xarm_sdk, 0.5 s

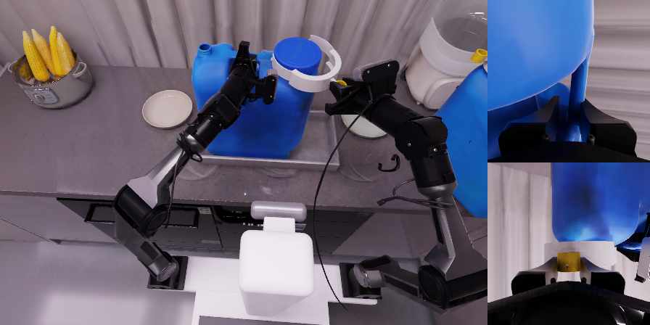R 335 -153 406, 86 41 -30, -43 90 1, 28. L 447 53 374, 95 -27 -18, 17 -4 98, 19. Camera -155 43 857, 52 3 -85, 4 -100 -1
right.set_servo_cartesian([335.0, -153.1, 405.6, 178.6, 72.3, -156.0])
right.set_gripper_position(275)
left.set_servo_cartesian([446.9, 52.5, 374.4, 100.3, 0.6, 74.3])
left.set_gripper_position(183)

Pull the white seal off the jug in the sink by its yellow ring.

right.set_servo_cartesian([281.4, -192.4, 404.2, 178.3, 71.5, -156.0])
right.set_gripper_position(0)
left.set_servo_cartesian([450.3, 55.1, 374.2, 100.3, 0.3, 75.0])
left.set_gripper_position(0)
